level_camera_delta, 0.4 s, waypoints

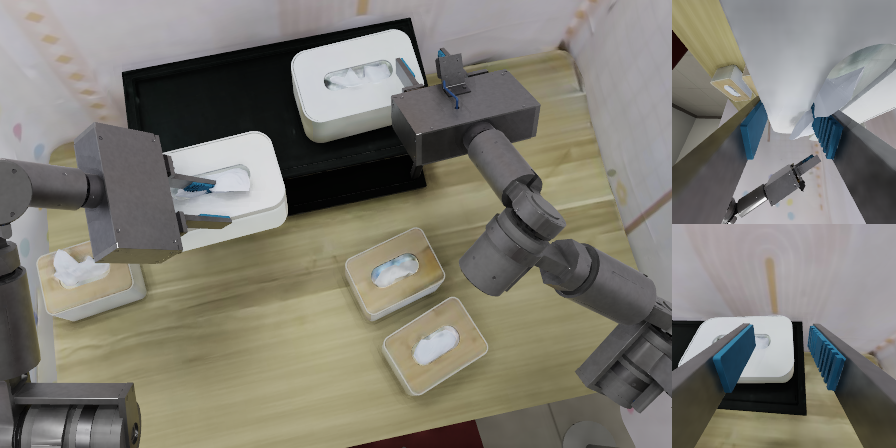R 112 735 428, -27 50 82, 96 6 28, 48. L -152 767 252, 62 77 17, -27 1 96, 39. Camera 1063, 0 96 28, 100 0 0

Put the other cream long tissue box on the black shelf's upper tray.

R499496500500500501499 L491503592502462500461
